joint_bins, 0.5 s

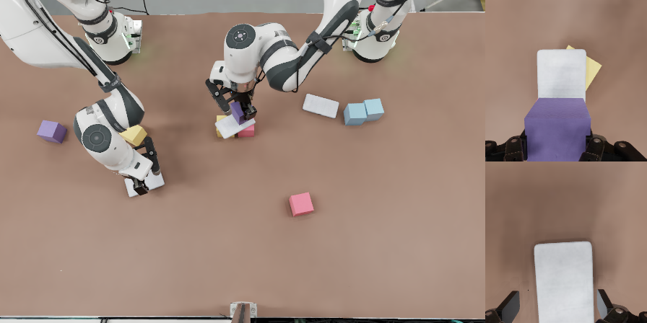R joints 0 31 17 -118 -18 148 -80, 561 -345 30, 0 -1 -100, 94 34 0, 86. L joints -32 27 -27 -110 17 135 -9, 347 6 126, 1 -1 -100, -86 -51 0, 54. Camera 856 27 1053, -33 -2 -94, 0 100 -2

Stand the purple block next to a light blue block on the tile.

129 132 126 129 125 132 130 255 128 128 128 128 128 128 128 39
